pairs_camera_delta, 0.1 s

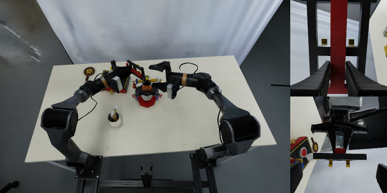R 39 -93 768, -93 -14 34, -15 -69 -71, 96. L -76 -134 833, 85 -45 26, 15 69 71, 18. Camera 934, -1 -53 -85

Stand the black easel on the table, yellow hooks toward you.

R: position x=-18 y=-4 z=+7 rotation rx=+0.0 ry=+0.3 rz=+0.7 grip=+1 | L: position x=+0 y=+0 z=+0 rotation rx=+0.1 ry=-0.1 rz=+0.0 grip=-15
